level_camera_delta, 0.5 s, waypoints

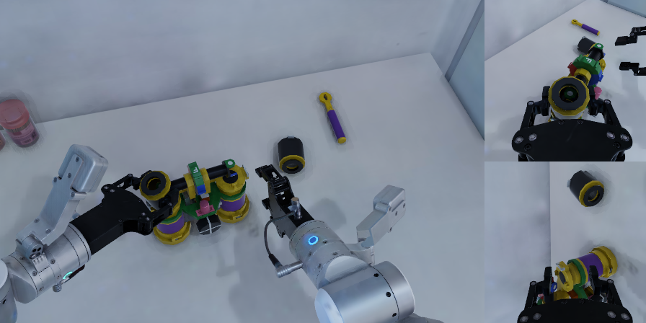R 38 633 358, -33 50 80, 19 87 -46, 48. L -121 610 345, 61 33 72, 78 -8 -62, 44. Camera 744, 0 84 54, 100 0 0

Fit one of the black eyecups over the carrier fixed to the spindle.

R501500500500499500501 L504503503496500513456
